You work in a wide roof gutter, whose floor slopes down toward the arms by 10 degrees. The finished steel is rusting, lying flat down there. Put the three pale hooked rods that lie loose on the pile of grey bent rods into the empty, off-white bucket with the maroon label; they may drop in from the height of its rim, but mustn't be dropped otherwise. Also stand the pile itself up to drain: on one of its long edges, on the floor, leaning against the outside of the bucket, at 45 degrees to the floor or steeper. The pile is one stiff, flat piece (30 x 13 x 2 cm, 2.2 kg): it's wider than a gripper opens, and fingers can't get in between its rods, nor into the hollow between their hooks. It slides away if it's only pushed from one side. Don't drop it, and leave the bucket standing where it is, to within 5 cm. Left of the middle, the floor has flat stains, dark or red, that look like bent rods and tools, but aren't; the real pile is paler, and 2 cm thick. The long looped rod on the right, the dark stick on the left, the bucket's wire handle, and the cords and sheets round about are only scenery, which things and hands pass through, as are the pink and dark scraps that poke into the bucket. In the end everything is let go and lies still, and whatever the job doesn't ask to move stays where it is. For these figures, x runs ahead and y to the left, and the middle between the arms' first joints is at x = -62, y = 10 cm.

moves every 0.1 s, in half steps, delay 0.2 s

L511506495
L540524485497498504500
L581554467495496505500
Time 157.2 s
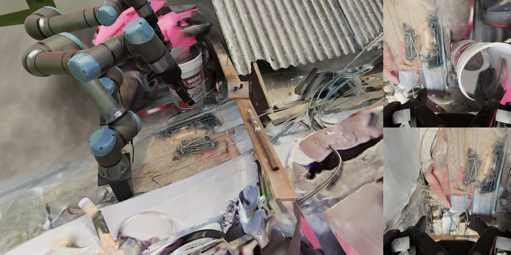C546 R502631415548587513473500596087 L468635543545589510477500597088

L621588446491494509500
L644622423490492511500
L655656402490490515500
L650688384490488517500
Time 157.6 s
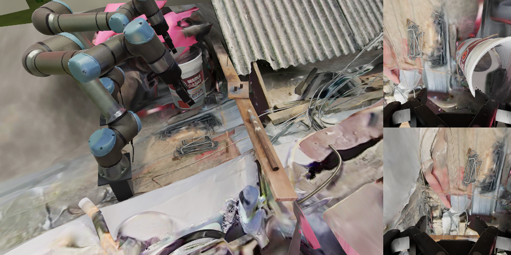C546 R502631415548587513473500596087 L487649535540591508473504596088

L635714371492486517500
L610732364492486517500
L580742364496486518500
L548742371496488518500
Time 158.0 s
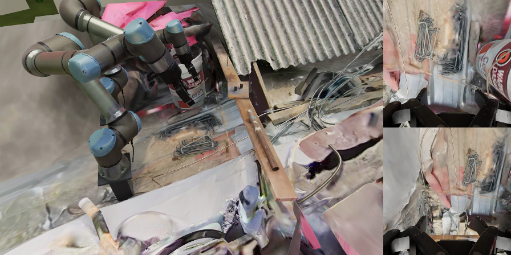C546 R502631415548587513473500596087 L510681515531595505466506594088

L520730384498488516500
L499706403500488512500
L484674423501490510500
L481632447501492508500
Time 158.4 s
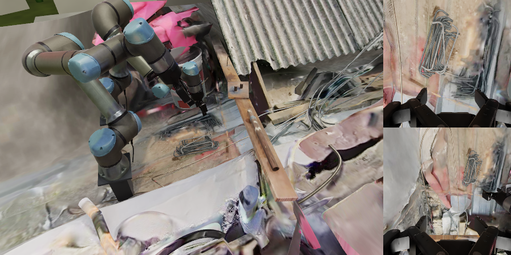C546 R502631415548587513473500596087 L519724492521598505458504591088

L484582470501496506500
L492536487
L498510498
hold
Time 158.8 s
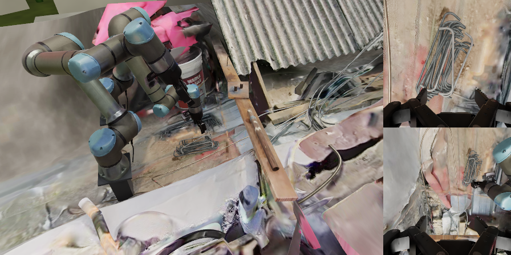C546 R502631415548587513473500596087 L516746482516598507454501589088

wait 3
L496532497
L480600495
L460660496
L456648500
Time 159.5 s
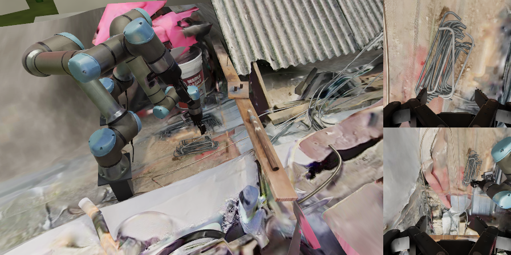C546 R502631415548587513473500596087 L516750482516598507454502589088

L473578502
L492520501
hold
hold
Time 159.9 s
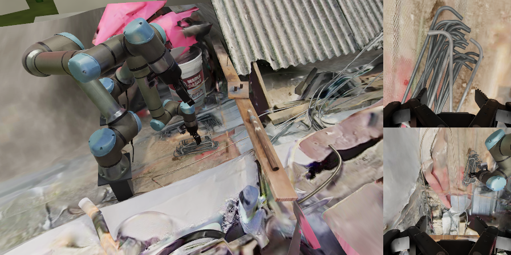C546 R502631415548587513473500596087 L510771482516598507454501589088

hold
L500498500500500500460
L500498500498500500460
L500498500498500500460
L500500500500500500460
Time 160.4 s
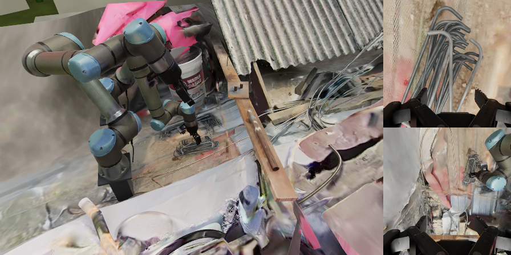C546 R502631415548587513473500596087 L510771482516599507454501589079

L500500500500500500466
L500500500500500500473
L500500498500500500486
hold
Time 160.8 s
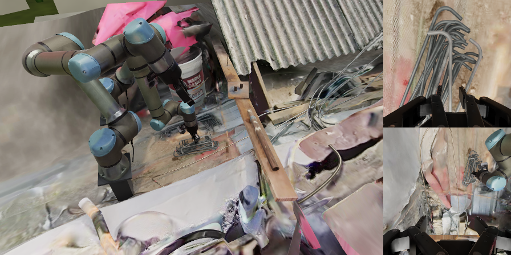C546 R502631415548587513473500596087 L510771482516599506454502589028

hold
hold
hold
hold
